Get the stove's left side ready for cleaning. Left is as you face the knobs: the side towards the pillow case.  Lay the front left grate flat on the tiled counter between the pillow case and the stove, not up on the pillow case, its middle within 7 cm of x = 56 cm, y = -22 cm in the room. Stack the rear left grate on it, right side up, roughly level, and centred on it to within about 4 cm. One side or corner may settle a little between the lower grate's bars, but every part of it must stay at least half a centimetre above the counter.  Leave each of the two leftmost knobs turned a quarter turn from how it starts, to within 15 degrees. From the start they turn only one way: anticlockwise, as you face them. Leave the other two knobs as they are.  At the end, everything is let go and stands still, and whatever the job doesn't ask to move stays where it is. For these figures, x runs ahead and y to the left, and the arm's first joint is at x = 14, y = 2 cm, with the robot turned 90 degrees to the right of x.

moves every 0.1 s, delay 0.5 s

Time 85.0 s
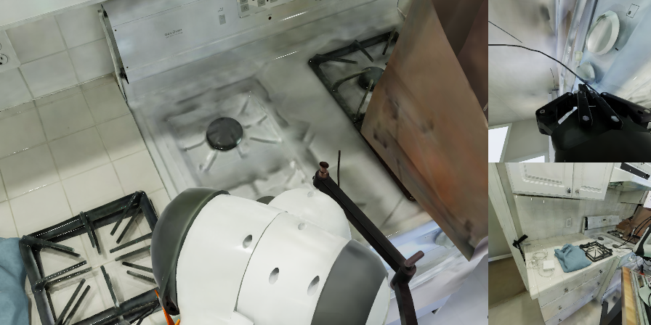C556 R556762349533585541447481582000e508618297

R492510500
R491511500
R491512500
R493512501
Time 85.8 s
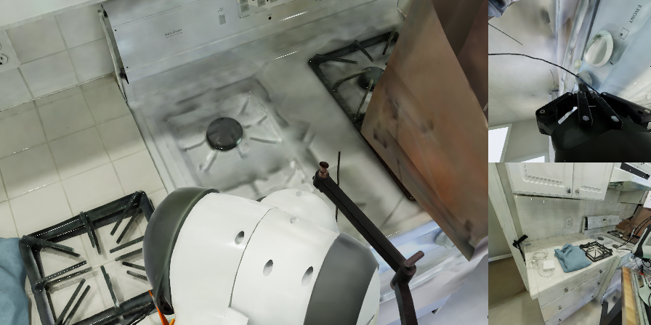C556 R551763347533585541447481582000e506619298

R496507503
R497507503
R499506503
R501504503
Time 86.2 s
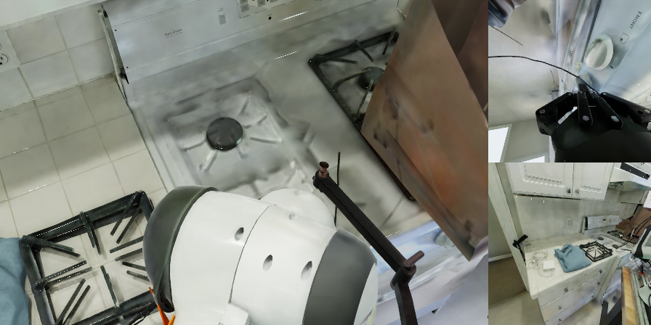C556 R551764346533585541447481582000e506619299

R502502503
R502500503
R502499502
R501499501
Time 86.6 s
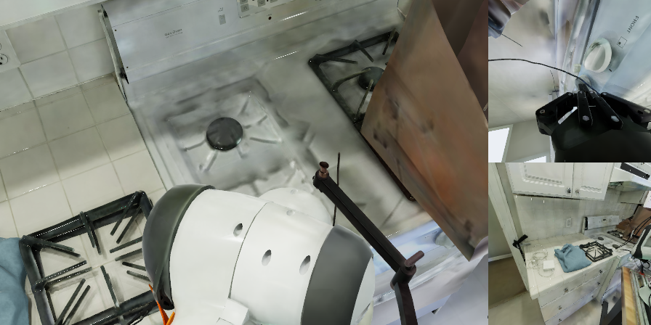C556 R549765346533585542448480583000e506620300

hold
hold
hold
R498489497
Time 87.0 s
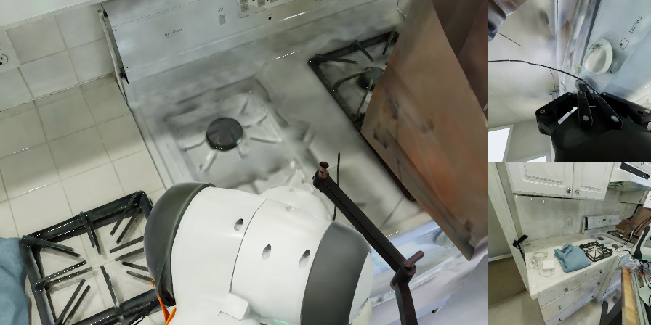C556 R549766347534584542448480583000e506622302

R495479495
R488463495
R481450495
R471443498499498501540
R463440502499498502540
R457445506499497502540
R453451510499496503540
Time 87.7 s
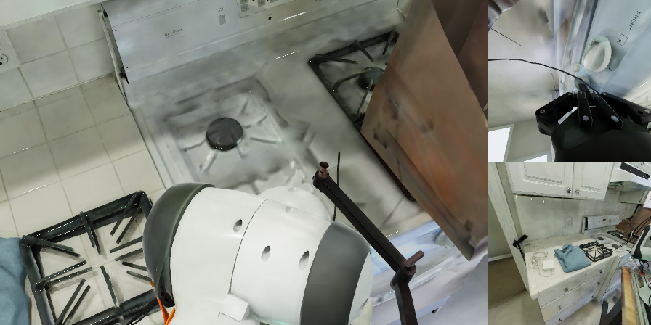C556 R550765348535584542449479583000e505620300

R463467506499496504540
R477481503499496504540
R491491499498496503540
R499497496498497501538
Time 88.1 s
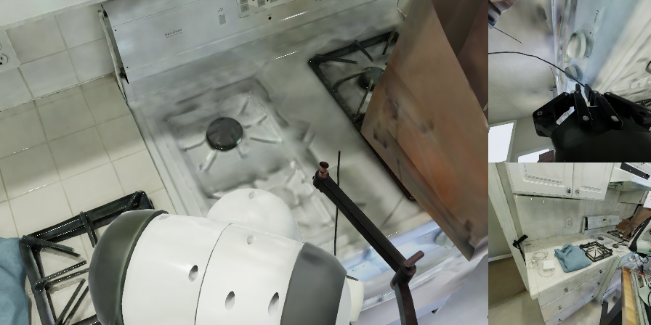C556 R545751351537583542450480584015e497611288

R500498497498497501530
R499498498498497501522
R500498499499498501513
R500497500
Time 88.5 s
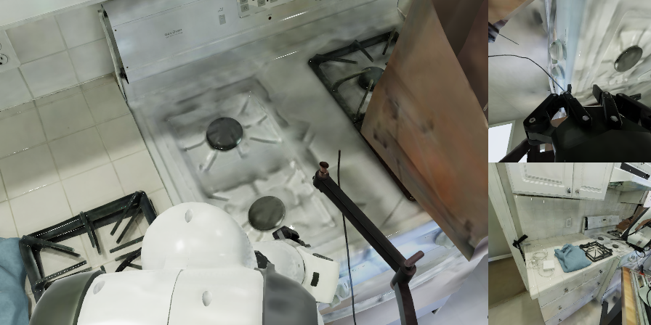C556 R534741353536583543450478584050e491605276

R500497500
hold
hold
hold
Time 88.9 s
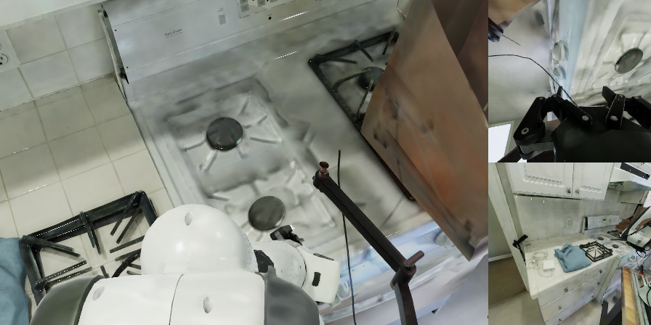C556 R534742352535584542449480583082e491604274

R500502498
R500502498
R500502498
R500502498
